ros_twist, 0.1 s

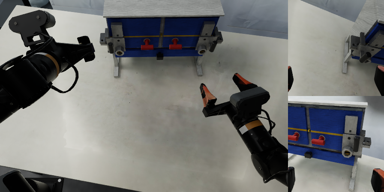R 341 -169 206, 89 44 -12, 44 -90 -2, 99. L 329 233 286, 78 11 -62, 29 -94 19, 99. Camera 6 -3 704, 47 6 -88, 14 -99 1

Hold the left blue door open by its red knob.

right_twist: {linear: {x: 0.000, y: 0.000, z: 0.000}, angular: {x: 0.00, y: 0.00, z: 0.00}}
right_gripper: {position: 0.099}
left_twist: {linear: {x: 0.004, y: 0.001, z: 0.001}, angular: {x: 0.00, y: 0.00, z: 0.00}}
left_gripper: {position: 0.100}
